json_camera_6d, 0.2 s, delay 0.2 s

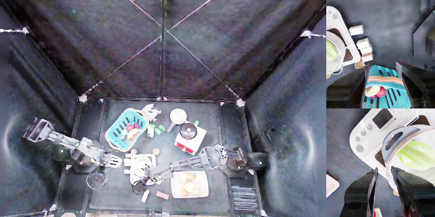R -74 378 1089, -11 32 94, -79 -60 11, 19. L -282 295 1011, -3 43 90, -98 -19 6, 42. Camera 1225, 2 -44 -90
{"right": {"position": [-0.074, 0.378, 1.089], "rotation": [-0.599, 0.734, -0.319, -0.793, -0.599, 0.112], "gripper": 0.019}, "left": {"position": [-0.282, 0.295, 1.011], "rotation": [-0.197, 0.881, -0.431, -0.980, -0.189, 0.062], "gripper": 0.042}}

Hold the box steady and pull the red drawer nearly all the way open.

{"right": {"position": [-0.002, 0.309, 1.044], "rotation": [-0.733, 0.584, -0.348, -0.670, -0.708, 0.224], "gripper": 0.020}, "left": {"position": [-0.244, 0.300, 1.012], "rotation": [-0.237, 0.899, -0.369, -0.971, -0.223, 0.083], "gripper": 0.042}}
